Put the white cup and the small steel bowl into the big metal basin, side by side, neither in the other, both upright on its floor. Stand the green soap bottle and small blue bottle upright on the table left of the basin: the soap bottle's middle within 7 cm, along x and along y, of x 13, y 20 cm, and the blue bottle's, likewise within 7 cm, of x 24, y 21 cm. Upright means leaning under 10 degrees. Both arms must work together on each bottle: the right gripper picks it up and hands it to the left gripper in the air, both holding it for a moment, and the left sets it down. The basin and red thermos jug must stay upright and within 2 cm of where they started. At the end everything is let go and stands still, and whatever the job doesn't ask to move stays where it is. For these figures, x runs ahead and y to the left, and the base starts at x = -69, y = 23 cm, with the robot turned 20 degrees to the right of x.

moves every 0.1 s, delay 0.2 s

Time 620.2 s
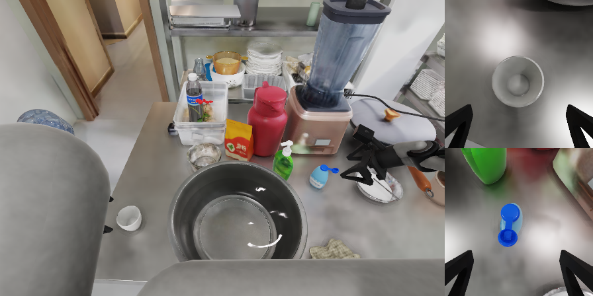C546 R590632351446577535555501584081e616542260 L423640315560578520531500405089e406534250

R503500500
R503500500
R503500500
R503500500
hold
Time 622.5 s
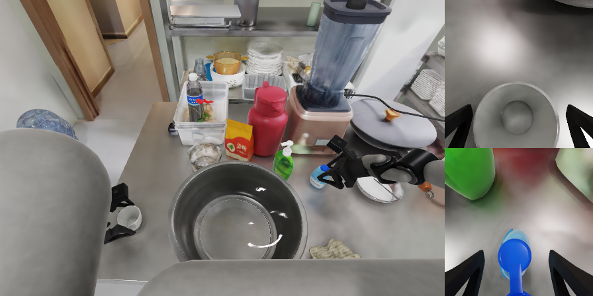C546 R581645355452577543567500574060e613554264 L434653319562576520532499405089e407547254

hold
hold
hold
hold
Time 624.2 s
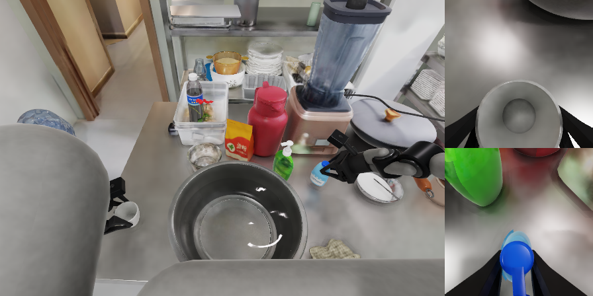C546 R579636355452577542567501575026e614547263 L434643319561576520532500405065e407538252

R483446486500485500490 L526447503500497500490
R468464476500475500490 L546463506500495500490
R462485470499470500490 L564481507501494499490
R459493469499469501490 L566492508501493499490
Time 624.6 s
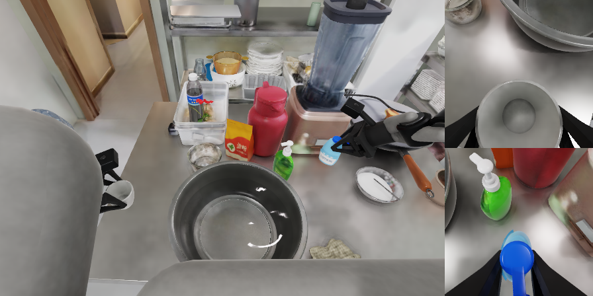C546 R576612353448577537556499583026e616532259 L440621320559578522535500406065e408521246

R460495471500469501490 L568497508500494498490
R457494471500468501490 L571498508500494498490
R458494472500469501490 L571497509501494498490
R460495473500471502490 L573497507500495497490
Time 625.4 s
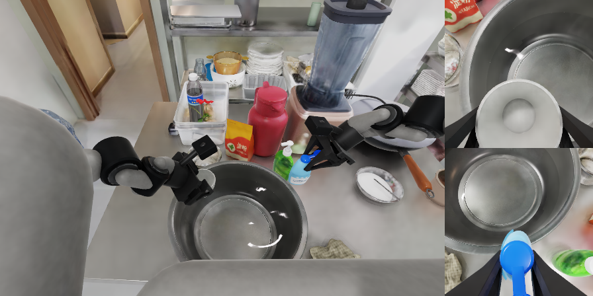C546 R549609333437577489483500599026e615535262 L491619327552578535554502416065e411539261

R498498497 L556523505499495498490e535549531
R499498497 L543539502500496498490
R499498497 L522554497499496499490
R499498497 L510557494498497499490
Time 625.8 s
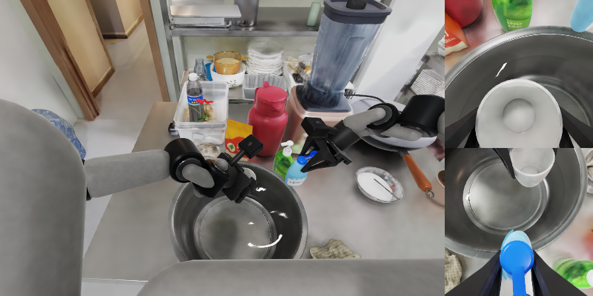C546 R547608332437577486479500598026e615535263 L515624331550577540561502421065e422558275

R499498498 L505548497499498498490e512536487
R499499499 L505540497e511533486
L507528495498500498490
L505520496
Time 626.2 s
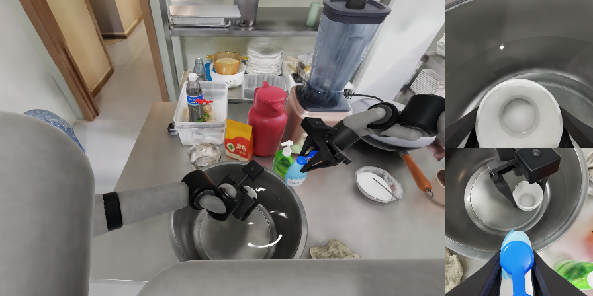C546 R546608331437576486478500597026e615535263 L517646331547577542565503424065e429573274

L505507500
L504502500e502506496
L502502498499500499521e500505495
L503501496499500499521
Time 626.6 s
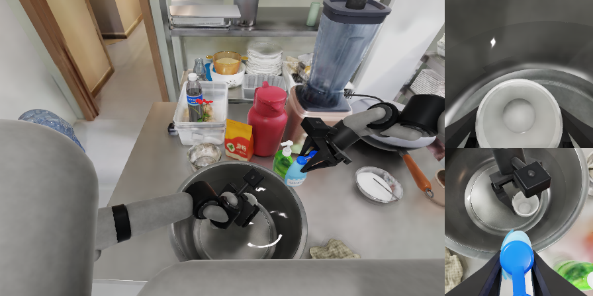C546 R546608331437576486477500597026e615535263 L518652331547577543565502424065e431578272

L503501496499501499519
L503500497
L502500498
hold
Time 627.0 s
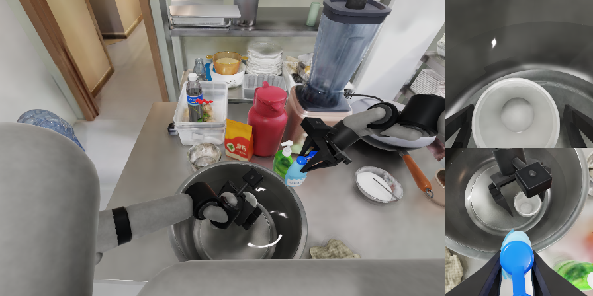C546 R546608331437576485477500597026e615535263 L518653331548577543565501424084e431580271

hold
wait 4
L498491498
L495481496
L495466495502502496500
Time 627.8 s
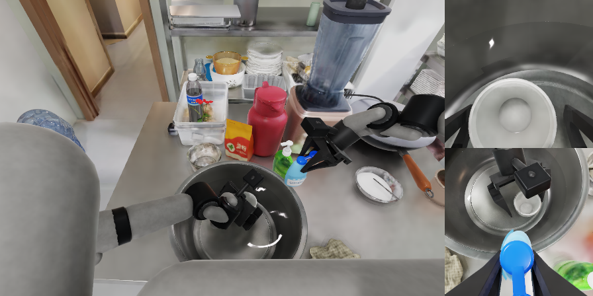C546 R546608331437576485477500597026e615535263 L519652330549577542565501424084e431579271

L494456497504505494500e477482489
L502454499507510487494e477483486
L509458502510514482494
L511465499509516481492
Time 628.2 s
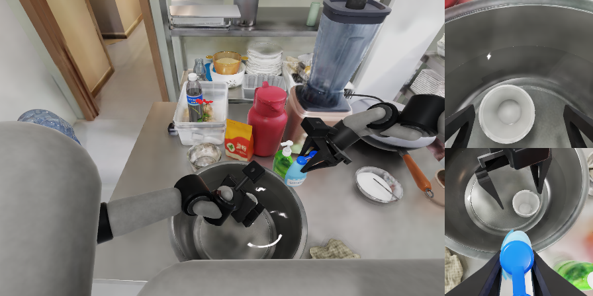C546 R546608331437576485477500597026e615535263 L520637327559570541559498419084e425574268

L512463501510516481500
L512462503510515482494
L512467502509514483500
L508477503507509488500
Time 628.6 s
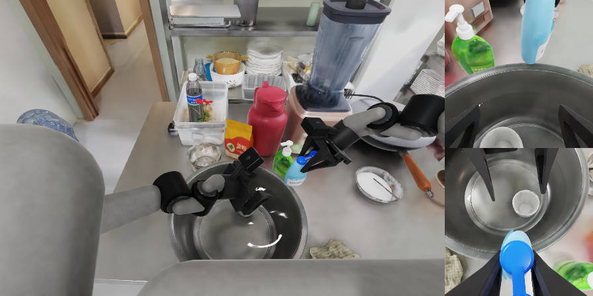C546 R546608331437576485477500597026e615535263 L527620327584544531537496407074e419569265

L504485503504506492500
L503491501502503496500
L499498504
L499500504
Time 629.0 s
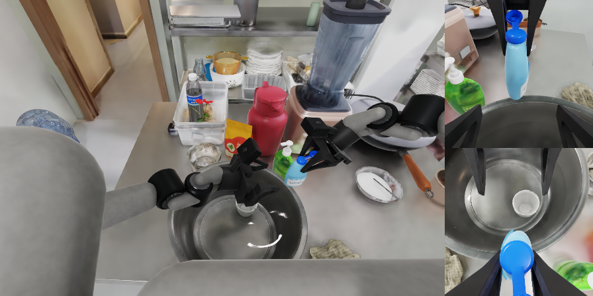C546 R546608331437576485477500597026e615535263 L530611326594527522523499403071e419569264

L499500503
L499500503
L498500503
L499500503
L499500503
L499499502
L499499502
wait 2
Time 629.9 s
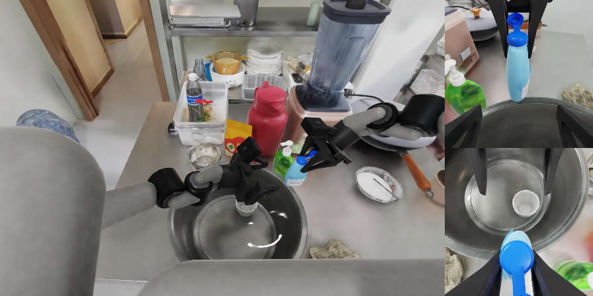C546 R546608331437576485477500597026e615535263 L530611327594527522523500403071e419570265

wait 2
L508502502499500501500
L516505504499501503500
L527506505499501504495
L533507506499502504495
L532507504499502502491
L528506504500501501494
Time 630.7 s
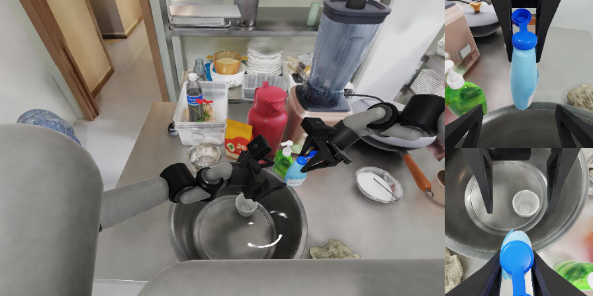C546 R546608331437576485477500597026e615535263 L537613330592531522524499403067e424573268

L523506501500501500491
L520506500499501500495
L512504499
L506502497
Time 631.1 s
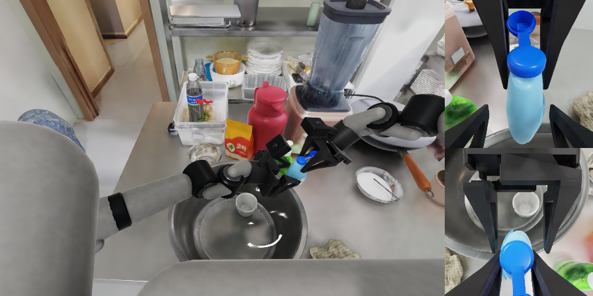C546 R546608331437576485477500597026e615535263 L547616332592532521523499403056e431578273

L502501497500500500460
L500502497500500500460
L500502497500501500460
L500502499500501501469
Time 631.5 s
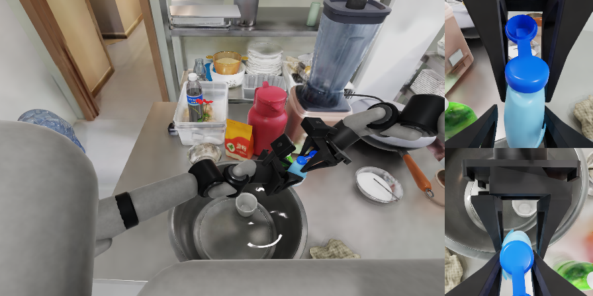C546 R546608331437577486477500597026e615535263 L549616332592532521523499403036e433580274

L499503499500500501469
L499502500500500501469
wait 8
R500499499500500500532
R500499500500500500532
R499499500500500500527
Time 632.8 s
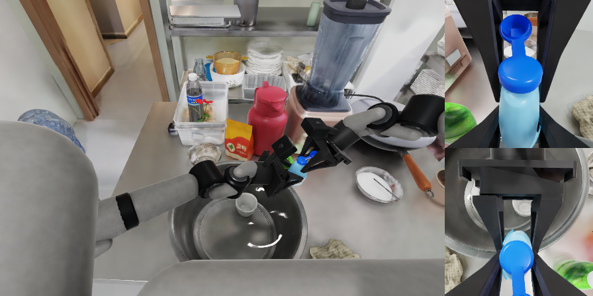C546 R547608331437577486477500597028e615535263 L549616332592533521522499403031e433580274

R500500501500500500507 L505492498501501497490
L505492498
L504494498
L503496499
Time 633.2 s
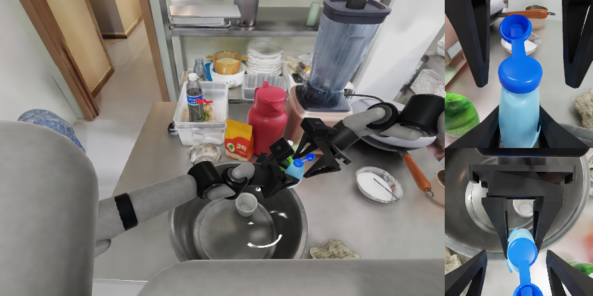C546 R546608331437577485477500597056e615535263 L548618332591535521523499403031e433580273

R509496502 L492498498
R517493504 L481499497
R529494514500508501505 L461502498499499501490
R537497521500514501505 L448503501499498501490
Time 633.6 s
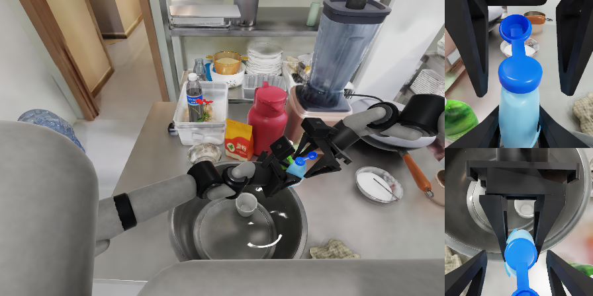C546 R547607331437576484475500597056e615535262 L547616331592533521522500402031e431578273

R525511523501522502510 L438503506500496501490
R508522524502527504508 L434505508499496501490
R500531520499529504512 L432505509499496500490
R498532519499528505509 L432504509499495500490
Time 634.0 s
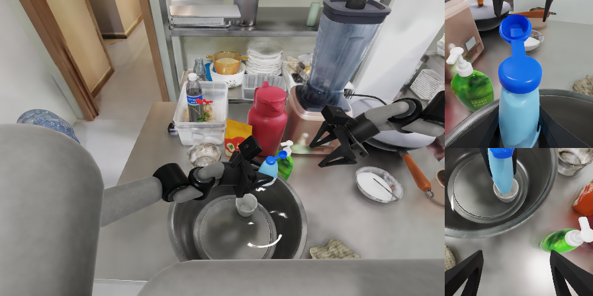C546 R558607340434575501498497600064e616533261 L527616332592533524525500403031e420570266

R496528521501528505512 L432505509499495501490
R497529522500528504508 L431506509499495502490
R498529519499526504511 L431504510499495501490
R496527518500524504507 L432503510499496501490
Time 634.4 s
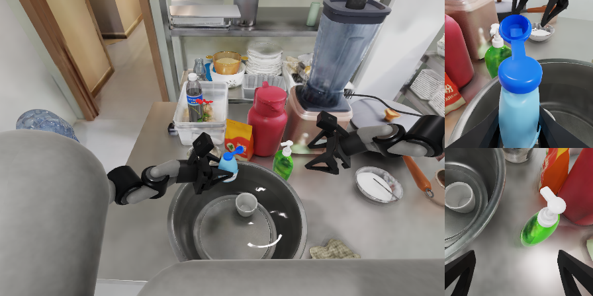C546 R558618349436571529539497592079e616539261 L501616336590531529530500405031e411559259

R500522512500519503507 L432504510499495501490
R499517507499513502500 L433502510500495501490
R501509504499507501500 L433502509500495501490
R501505501 L433502509499495500490
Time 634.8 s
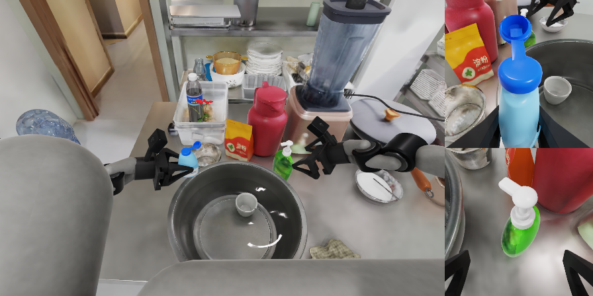C546 R557626356443567547563499577088e614547264 L475616340589532534536500407031e408551255

R502503501 L437511509499496500490
R502503501 L441520508500496500490
R502503501 L461537505500497499490
R502502500 L479550502
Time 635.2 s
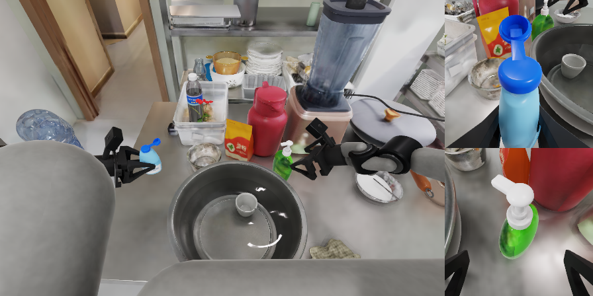C546 R557628356444567549566500575089e614549264 L448619344586532539541500409031e407552254

L496557499
L503557498
L505547499
L505538500
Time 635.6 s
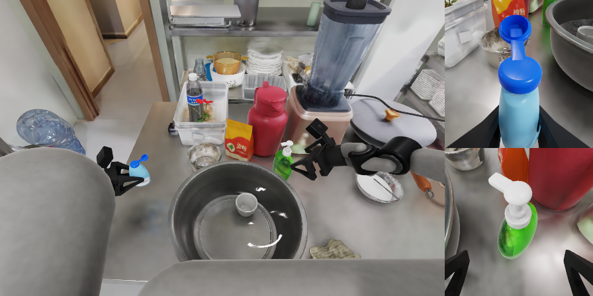C546 R557628356445567549567500575089e614549264 L438638345585532541543500410031e414569258

L504527501
L503518502
L502507503
L501503500
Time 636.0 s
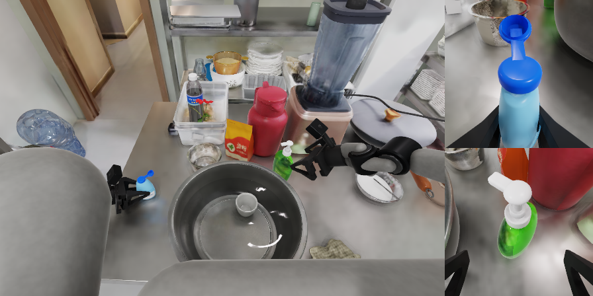C546 R557628356445567549567500575089e614549264 L439653345586532541543499410031e424582263

L500502497499500500531
L499502497499500501531
L499503497499499501527
L497502499499499500508
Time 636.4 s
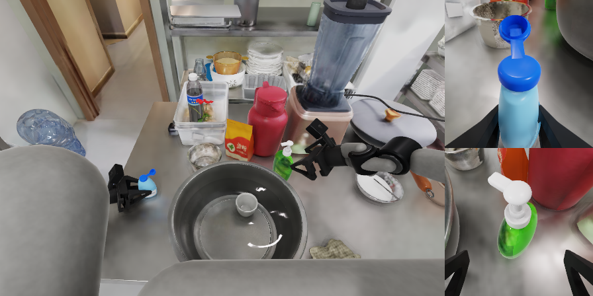C546 R557628356445567549567500574089e614549264 L440653346586531541542500409044e426584265

L498501499
hold
hold
hold
